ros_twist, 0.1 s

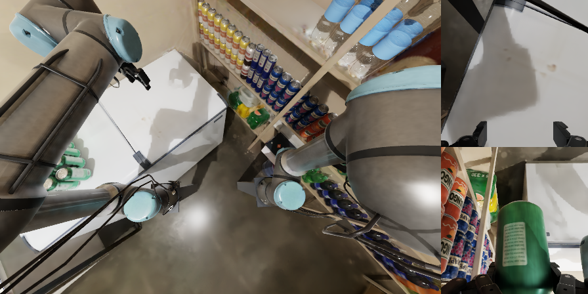R 187 -541 199, 66 52 -54, -62 79 0, 63. L 513 319 286, 0 0 -100, 50 87 0, 79. Camera 80 -1 757, 26 -4 -97, -6 -100 2

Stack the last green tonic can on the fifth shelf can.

right_twist: {linear: {x: -0.225, y: -0.176, z: -0.008}, angular: {x: -0.01, y: 0.00, z: -0.11}}
right_gripper: {position: 0.023}
left_twist: {linear: {x: 0.000, y: 0.000, z: 0.000}, angular: {x: 0.00, y: 0.00, z: 0.00}}
left_gripper: {position: 0.080}
